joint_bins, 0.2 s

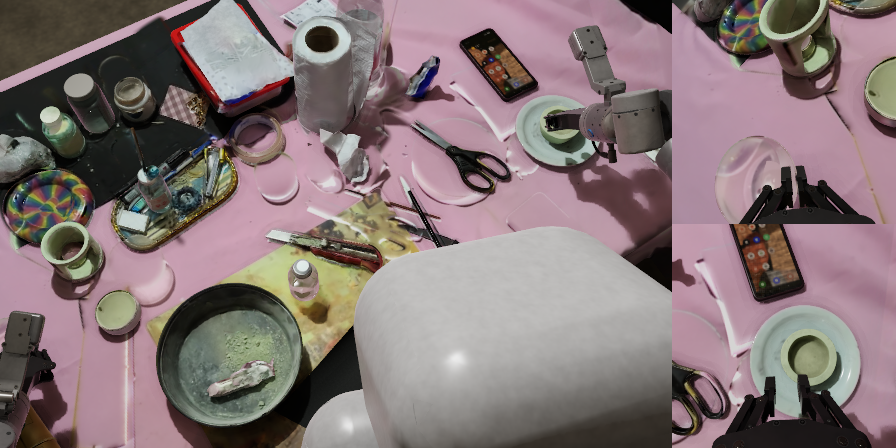R joints 33 55 -45 -81 76 44 -22, 552 -382 109, 58 -4 -81, 4 -100 8, 21. L joints 31 26 -33 -93 6 14 -36, 338 531 48, 75 6 -66, -24 -91 -35, 4. Camera 5 113 1034, 41 -8 -91, -19 -98 0

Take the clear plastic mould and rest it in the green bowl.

131 135 132 112 135 139 129 68 140 133 116 94 122 151 112 1
